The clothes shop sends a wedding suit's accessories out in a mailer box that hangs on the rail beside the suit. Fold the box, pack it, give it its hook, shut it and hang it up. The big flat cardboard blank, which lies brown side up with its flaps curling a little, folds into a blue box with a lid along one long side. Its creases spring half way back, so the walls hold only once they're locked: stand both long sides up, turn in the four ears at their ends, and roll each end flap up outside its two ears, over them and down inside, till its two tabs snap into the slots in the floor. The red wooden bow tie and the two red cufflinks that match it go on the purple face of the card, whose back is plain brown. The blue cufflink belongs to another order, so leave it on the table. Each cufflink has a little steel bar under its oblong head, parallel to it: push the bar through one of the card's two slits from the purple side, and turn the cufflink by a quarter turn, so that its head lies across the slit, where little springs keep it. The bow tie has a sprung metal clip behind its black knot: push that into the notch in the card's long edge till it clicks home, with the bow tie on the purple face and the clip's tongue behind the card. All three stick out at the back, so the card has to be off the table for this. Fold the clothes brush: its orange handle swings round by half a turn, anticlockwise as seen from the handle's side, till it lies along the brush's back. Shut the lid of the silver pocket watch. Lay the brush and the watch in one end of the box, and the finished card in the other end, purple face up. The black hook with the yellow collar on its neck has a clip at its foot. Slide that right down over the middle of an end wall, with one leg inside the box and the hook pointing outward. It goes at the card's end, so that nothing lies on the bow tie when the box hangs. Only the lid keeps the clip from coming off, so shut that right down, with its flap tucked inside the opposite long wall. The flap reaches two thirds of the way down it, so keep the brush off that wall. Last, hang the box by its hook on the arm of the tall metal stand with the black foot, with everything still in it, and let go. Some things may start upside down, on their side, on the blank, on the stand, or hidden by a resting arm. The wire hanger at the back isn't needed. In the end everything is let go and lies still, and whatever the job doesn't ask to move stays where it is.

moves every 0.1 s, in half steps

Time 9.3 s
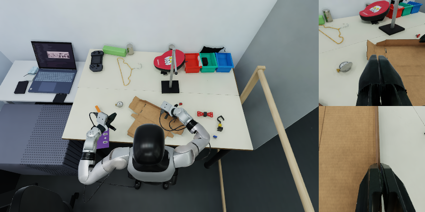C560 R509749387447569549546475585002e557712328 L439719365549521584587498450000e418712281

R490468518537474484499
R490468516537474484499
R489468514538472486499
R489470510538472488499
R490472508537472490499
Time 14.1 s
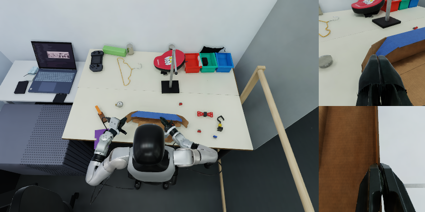C560 R503737368437504577501400506002e566718306 L451732365549521585587498450000e423720282

L516500535484494506500
L525506541476494507500
L524514539472494506500
L522538520474496504500
L522558503478498507500
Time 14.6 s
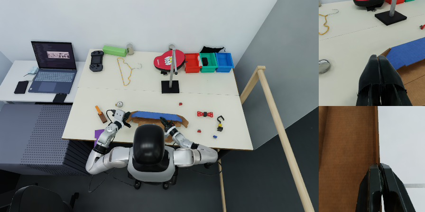C560 R503737368437504577501400506002e566718306 L457733373545534583588496453000e421721294

L520568494480498508500
L521562497484500508500
L524554495484500508500
L524552493484500508500
L494544482479506511500
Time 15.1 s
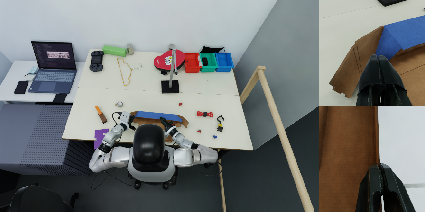C560 R503737368437504577502400506002e566718306 L461744372543545578589496454000e422723296

L461538474477510511500
L445544479474510512500
L451550488477506511500
L465558500479504509500
L475566502479502511500
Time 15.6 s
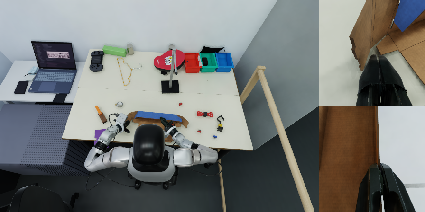C560 R503737368437504577502400506002e566718306 L453754368543561566586495449000e419719297

L500548508488500507500
L521534507493500504500
L532514505
L528502503
L527496500
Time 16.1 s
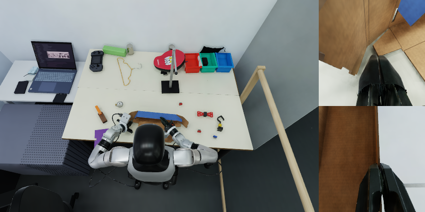C560 R503737368437504578502400506002e566718306 L457759370540565564586495450000e422722301

L525492500
L524486502
L530476503
L526480502
L512490501
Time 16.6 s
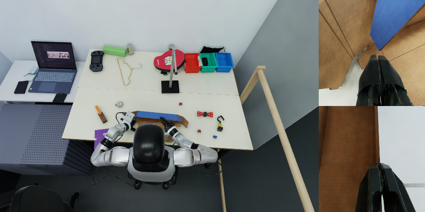C560 R503737368437504578502400506002e566718306 L463756370541565564586495449000e423724304

hold
L501496502
L501496502
L501496502
hold
hold
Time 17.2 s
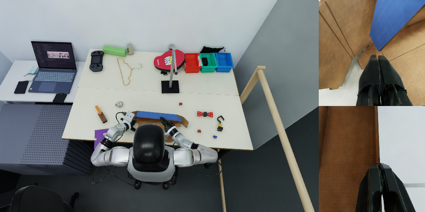C560 R503737368437504578502400506002e566718306 L463755370541565563586495449000e423724303

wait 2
R500504492 L475498492508500500500
R499502485 L449496482515502497500
R498502481 L442510492519502498500
R499504479 L450516513518502500500
R499504485 L474530523510500500500
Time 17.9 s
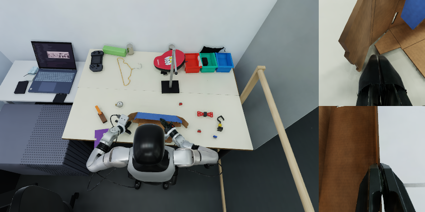C560 R503737365437504577502400506002e566718305 L454757369542559569586498449000e421721297

R500504492 L493538519
R499504496 L518528510
R499504496 L528516503
R499504496 L531500497
R499504496 L534492494
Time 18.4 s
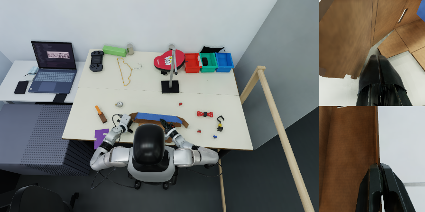C560 R503737365438504578501400506002e566718304 L456761372539559571587501451000e423724299

R499504496 L537488490
R497504495 L533492489497506495500
R495504495 L531492489497508495500
R493504494 L531492489495508495500
R493504494 L536490488496508493500
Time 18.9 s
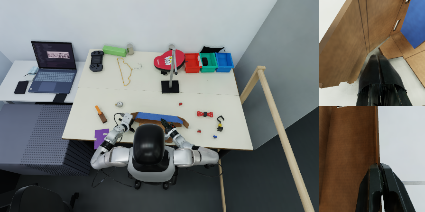C560 R504737365438504579501400506002e566718304 L460757372539559571587502450000e424725300

R493504494 L532492487496506493500
R493504494 L518494492
R491504494 L511492496
R493502496 L508494500
R493502496 L504496499
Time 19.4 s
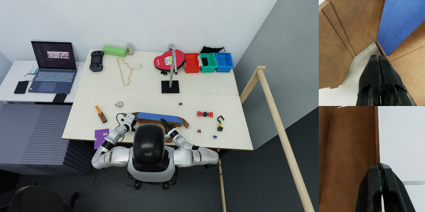C560 R504737365438504579501400506002e566718304 L463756371542559569586499449000e424725301

R493502496
R493502496
R493502496
R493502496
R493502496
R493502496
R494502499 L475490492505504497536
R495502503 L450480484510508494536
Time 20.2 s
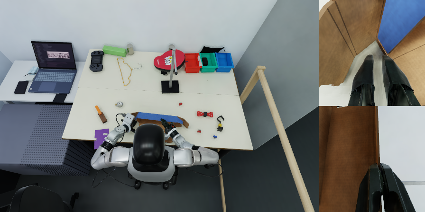C560 R504737365438504578501400506002e566718304 L461756369544558569585498448019e423724299

R494504507 L432472482514510493526
R498504510 L425462495519510490507
R499504506 L447474500514506493500
R499504506 L440474510516506494500
R499504506 L431478512516508494500
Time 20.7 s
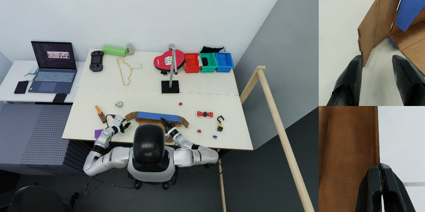C560 R503737367437504578501400506002e566718305 L449750368553547571581497441035e419718292

R499504506 L427484512514506495500
R499502504 L437486532516508492500
L444488553517510490500
L458494546512508493500
L475512545505506495500
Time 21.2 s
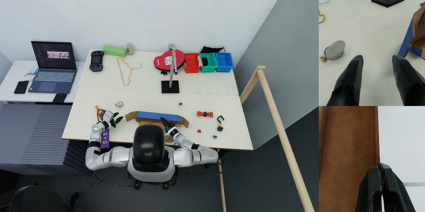C560 R504737367437504578501400506002e566718305 L439746377561533572576499435035e420720299

L490514557506508493500
L494514550503506495500
L510522517499506498500
L532524495498508500500
L543516475500510498500
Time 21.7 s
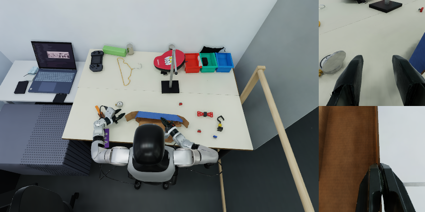C560 R504737367437504578501400506002e566718305 L443748383567527569572498431035e424723307

L538514453502510500500
L540508446501510502500
L545496449504510501500
L553490459504508501500
L556494464502506500500
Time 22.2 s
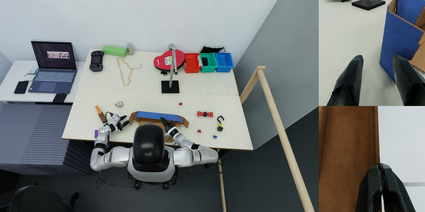C560 R504737367437504578501400506002e566718305 L453750372571527565568498427035e424725298

L561494476
L566498483
L563500494
L556502499
R493502496 L550504496498506500500
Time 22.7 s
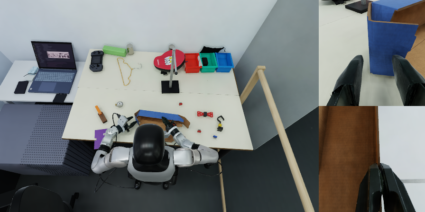C560 R506737369440504580501400506002e566718305 L463750371569527567570500428035e425726295

R487502493 L548502499498506500500
R484502490498494501499 L543500500
R480502487497492503499 L543500500499506498500
R480502487497492503499 L537500501
R482502488498492501499 L526500502498502500500
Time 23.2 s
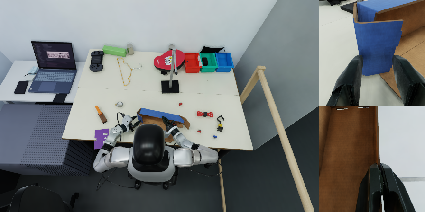C560 R506737369441504581502400506002e566718305 L469750372569527566569499428035e427728297

R484502488498492501499 L521500505498490500500
R484502488498492501499 L519500509500480500500
R484502488498492501499 L516500512500476500500
R484502490498492500499 L511500507500486500500
R484502490498492500499 L508500502
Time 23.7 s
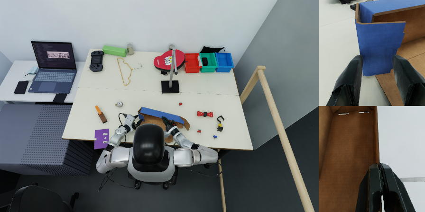C560 R506737369441503581502400505002e566718305 L471750374560528575578499437035e429730296

R484502490498492500499 L507500497
R486502490498492500499 L509500498
R484502490498492501499 L509500498
R484502490498492501499 L509500498
R486502490498492501499 L507500497
